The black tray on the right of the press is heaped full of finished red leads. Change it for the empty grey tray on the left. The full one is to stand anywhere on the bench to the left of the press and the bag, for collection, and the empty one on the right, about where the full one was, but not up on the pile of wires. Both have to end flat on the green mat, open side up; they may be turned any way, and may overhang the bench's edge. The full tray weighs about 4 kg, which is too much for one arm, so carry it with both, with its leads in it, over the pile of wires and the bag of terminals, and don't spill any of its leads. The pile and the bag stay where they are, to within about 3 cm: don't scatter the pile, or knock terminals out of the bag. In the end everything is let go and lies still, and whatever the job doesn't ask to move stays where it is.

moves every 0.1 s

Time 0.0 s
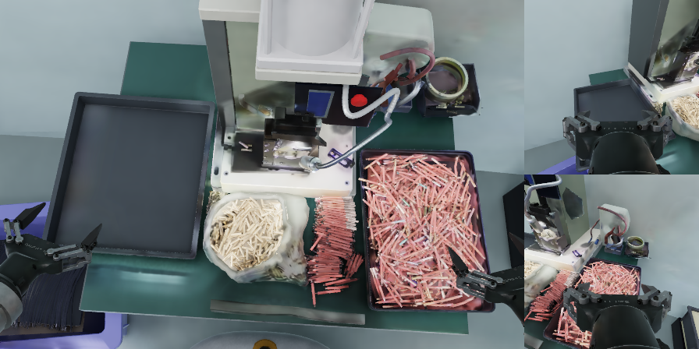C570 R584707301481557580597501523102e572667155 L420705312529555578594501465102e407660163

L500502499500502502500
L501504498499504504500
L502509496498507507491e476482502
L502512495498510510491e471477504
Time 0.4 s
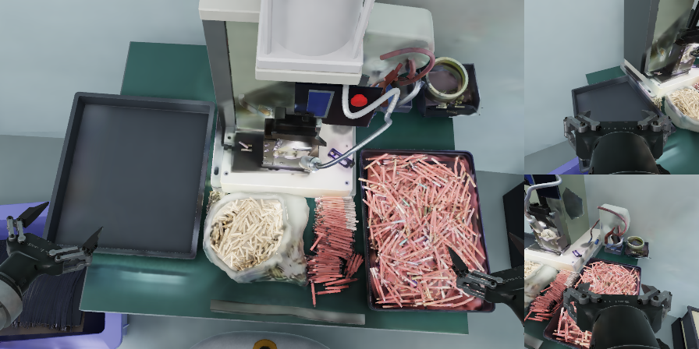C570 R584707301481557580597501523102e572667155 L420706311530558576590508458097e401656164

L502515493498512512486
L502515493498513512490
L503516492498513512486
L503516492498513513491
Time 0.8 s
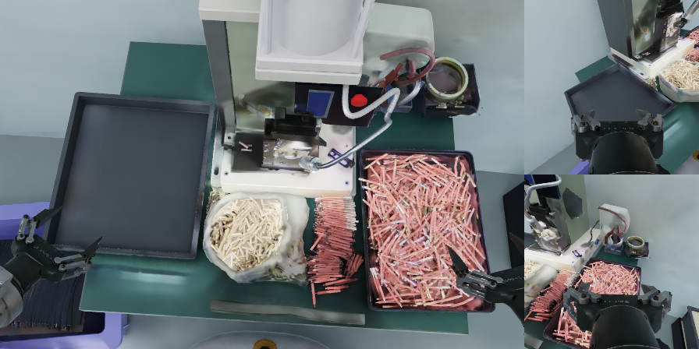C570 R584707301481557580597501523102e572667155 L421712309532565569578523442081e391649167

L504516492497514512487e473481513
L504515493497514512491e472481515
L502516492498513513486
L503516492498513513491
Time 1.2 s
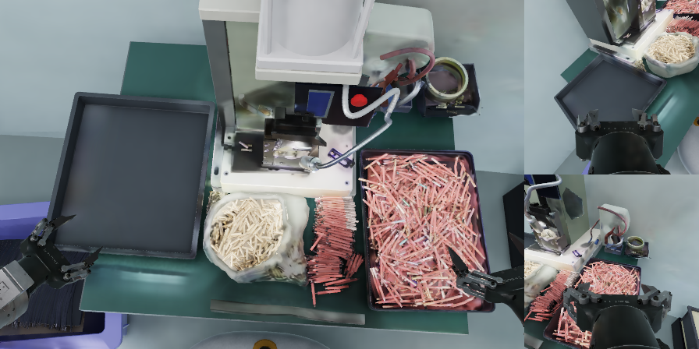C570 R584707301481557580597501523102e572667155 L422719306531573561560535428067e381642173

L504515493498514513487
L505514493498514513491
L505514492497513512486
L505514492497513512490
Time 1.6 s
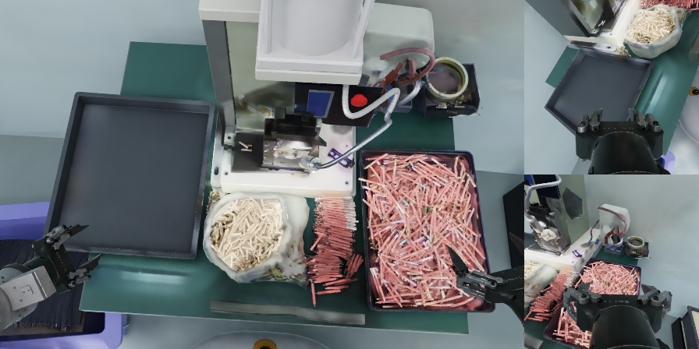C570 R584707301481557580597501523102e572667155 L423724303527580553537542417052e372636182

L504514493498514513487
L504514492498514512491
L503509495498508507494
L503508495499506506490
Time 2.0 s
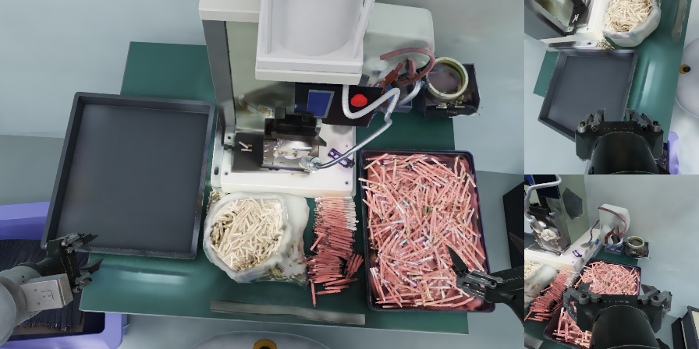C570 R584707301481557580597501523102e572667155 L423729301523585548517545412040e366632191

L503508495499508507492
L503508495498508507494
L501506497499505505500
L502505496499505504493e496500508
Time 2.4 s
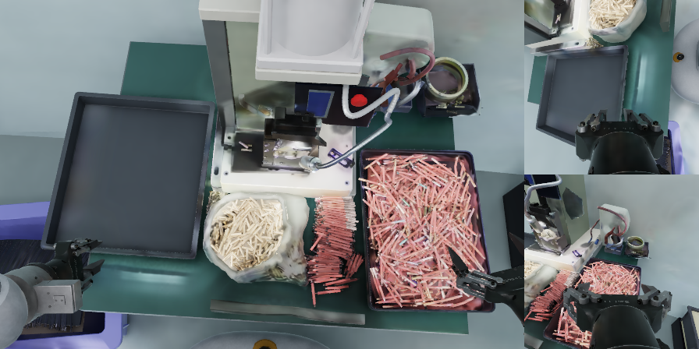C570 R584707301481557580597501523102e572667155 L424732300520587545505545411032e363630197

L502506496499505505493
L503506497499505505495
L503506497499506505500
L501503499500503503500
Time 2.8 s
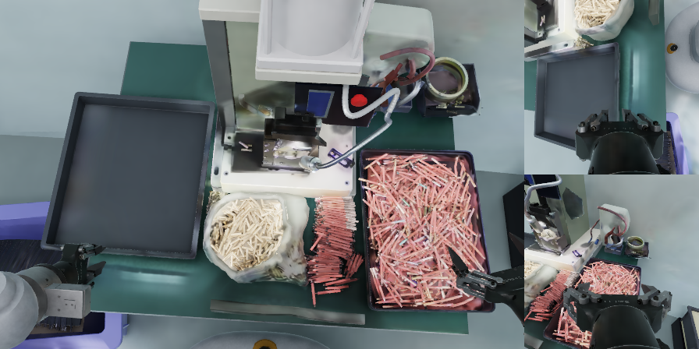C570 R584707301481557580597501523102e572667155 L424734299517589543495544410027e360629202

Le501502500
hold
hold
hold
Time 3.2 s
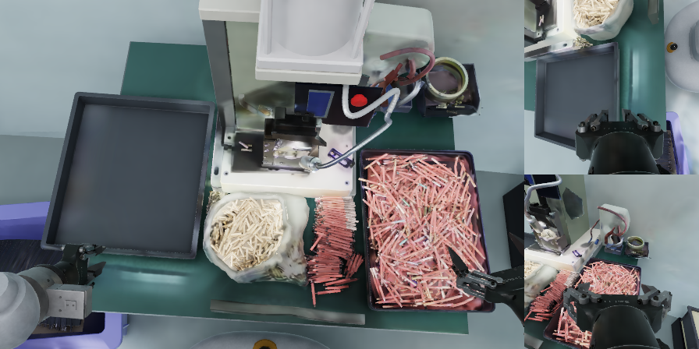C570 R584707301481557580597501523102e572667155 L424734299516589543495544410027e360630202

hold
L502506502
L504513505
L505523510500501500500
L505528512
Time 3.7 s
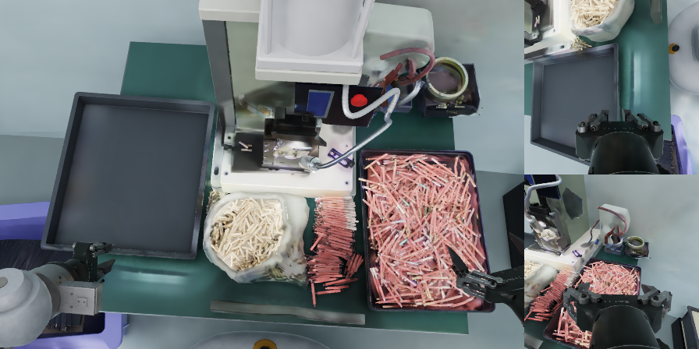C570 R584707301481557580597501523102e572667155 L428740301518589543494544411027e358632210

L501520508e497512517
L500517507e501515507
L503518508500500499500
L500514506
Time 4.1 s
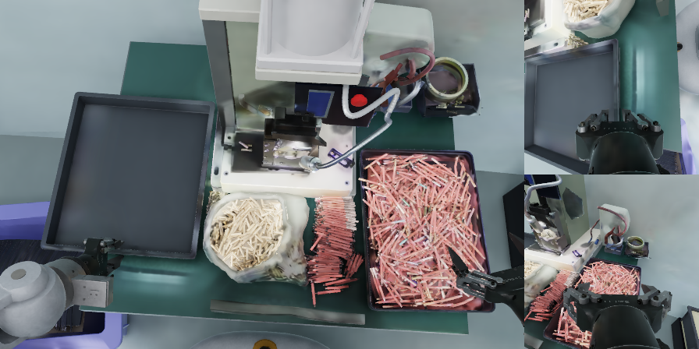C570 R584707301481557580597501523102e572667155 L429747304518589543494544410027e358637216

L498508503500500500490
L499505502501500501490
L499503502501500501477e503508494
L499502500500499500482e503507493
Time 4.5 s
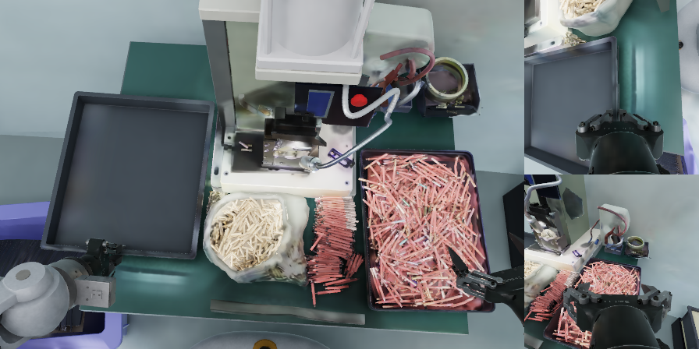C570 R584707301481557580597501523102e572667155 L429749304518589543494545411011e359639216

L499500501500499500490
L499500501500500500490
L499500501500500500490
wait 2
L499496501
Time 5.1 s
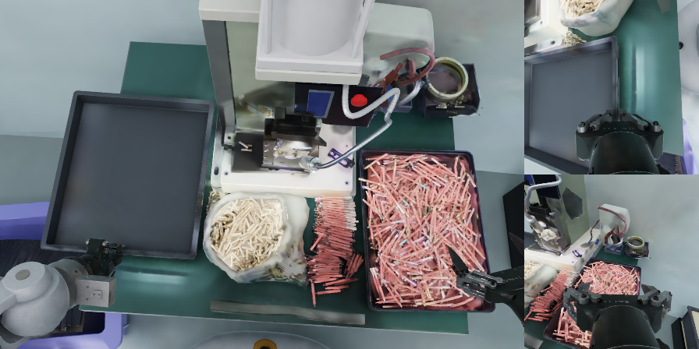C570 R584707301481557580597501523102e572667155 L429749304518589543494544411011e359640215

L499492501
L500484502502500500490
L502478503503500500490e503497483
L503484503e504501486
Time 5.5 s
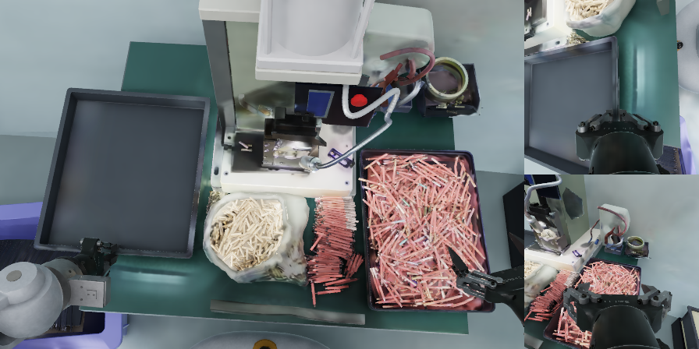C570 R584707301481557580597501523102e572667155 L428744304517589543494545411011e359638212

L503492503
L502497502
L502497502
L502497502
L502497502
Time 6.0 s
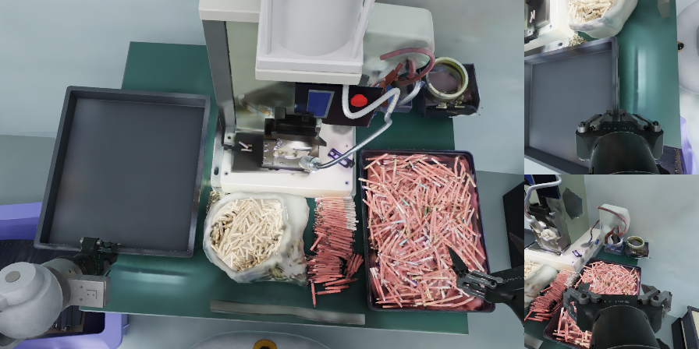C570 R584707301481557580597501523102e572667155 L428743304517588544494545411011e359638211

L501498502
L501498501
hold
hold
hold
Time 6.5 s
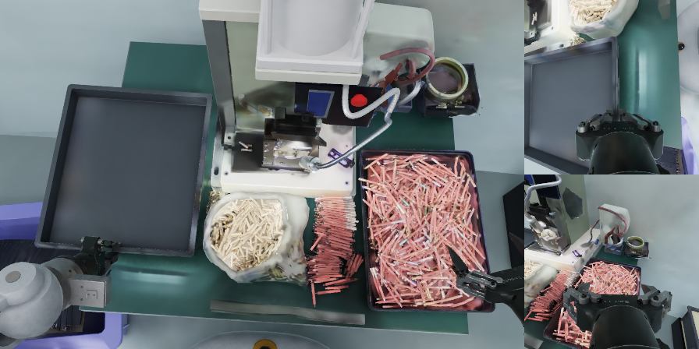C570 R584707301481557580597501523102e572667155 L429743304517588544494546411011e359638211

hold
L496500507
L494499514
L489498525498499500490
L487498531497499500490
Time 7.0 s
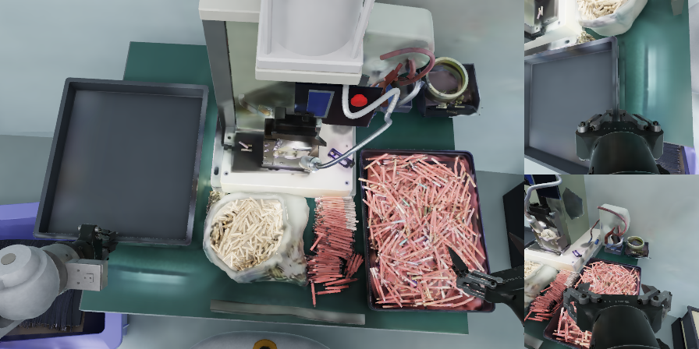C570 R584707301481557580597501523102e572667155 L427742311518589543495544410011e359640216

L487498528499499501490e500512516
L491499528e502516516
L495501531498499500490
L492499538
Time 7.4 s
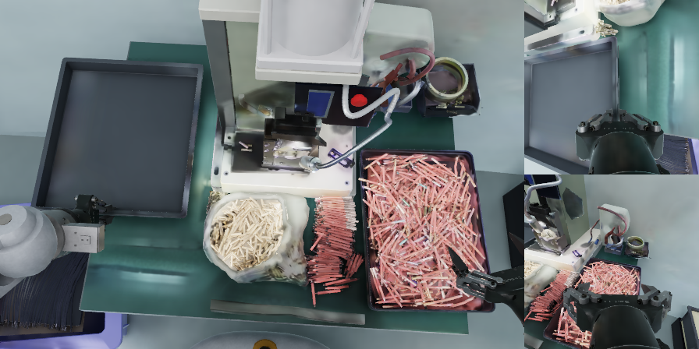C570 R584707301481557580597501523102e572667155 L424741324517589542496543410011e360646224

L493500538
L497501536e511530521
L500501537e514534521
L499501523
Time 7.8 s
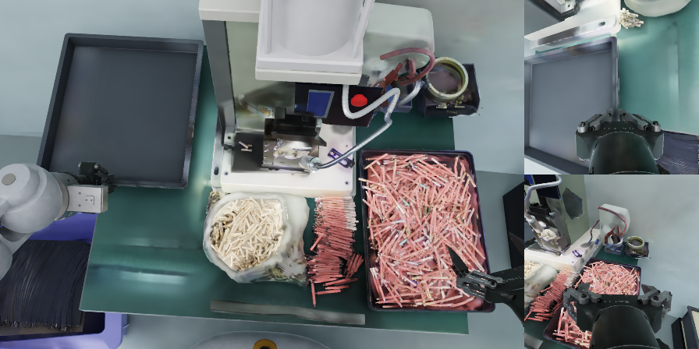C570 R584707301481557580597501523102e572667155 L424741338516589542496543410011e363656233

L498501523
L499502529
L500500538
L498501523
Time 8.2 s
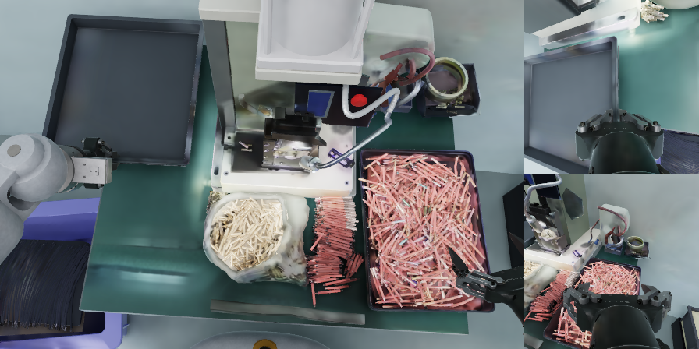C570 R584707301481557580597501523102e572667155 L425741349516589542496543410011e368663241

L499504521
L499505525e515519519
L499503528e516519520
L498503519
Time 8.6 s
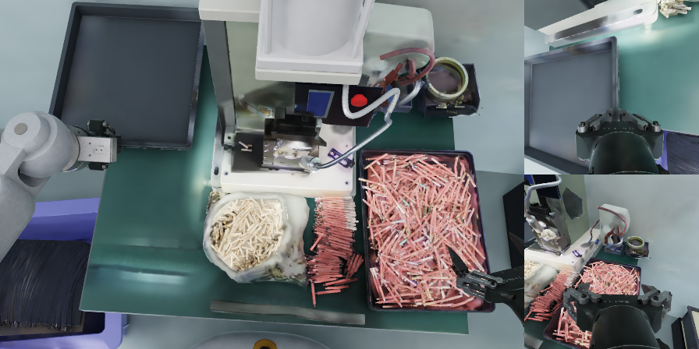C570 R584707301481557580597501523102e572667155 L426742358516589542496543410011e372669246

L498508513
L499512509
L500509510
L499504511
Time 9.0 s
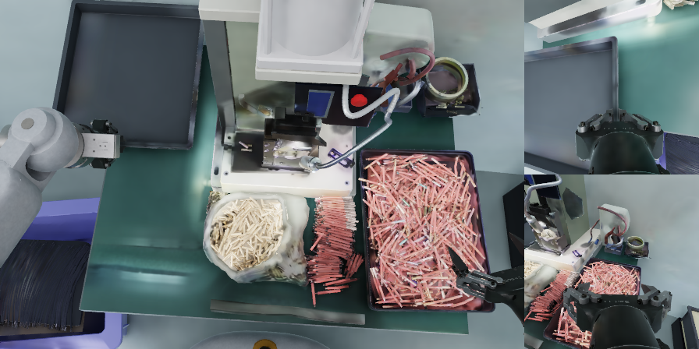C570 R584707301481557580597501523102e572667155 L425748360516591539496540408011e375672249

L499501512
L500499513
L500496513
L500498513503499500491
L500500513503499500491
L500500513503499500491
L500499513503500500515
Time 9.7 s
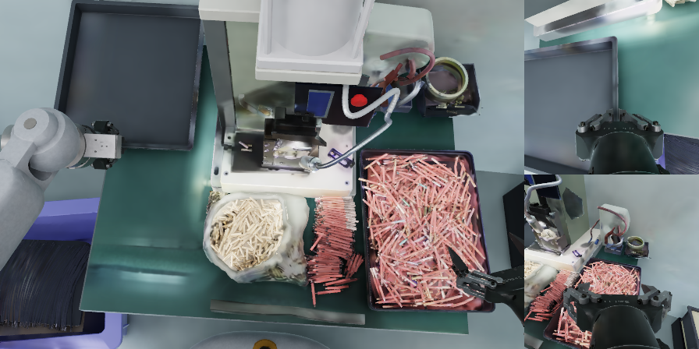C570 R584707301481557580597501523102e572667155 L425749360516591538496540408011e376672249

L500498513503500500515
L499497511503499500512
L500500500500500500500
L500500500
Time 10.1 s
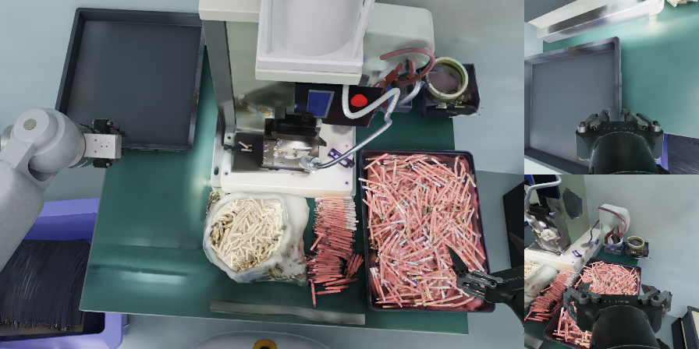C570 R584707301481557580597501523102e572667155 L425748361516590540496541409025e376672249

L500506506
L500507503
L501509505
L501515507
